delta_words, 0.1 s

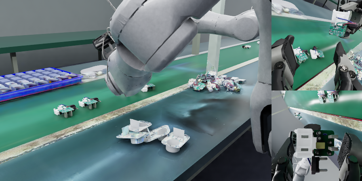R 12 143 1056, -74 48 -47, 51 86 7, 75. L -47 165 917, -8 -5 100, 85 -53 4, 61. Camera 355, 0 31 95, 100 0 0

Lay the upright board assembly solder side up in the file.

R left 16 up 18 near 15 tipnear 8 cw 3 close 18 L right 12 up 19 away 12 tipaway 8 cw 4 tipright 1 open 1
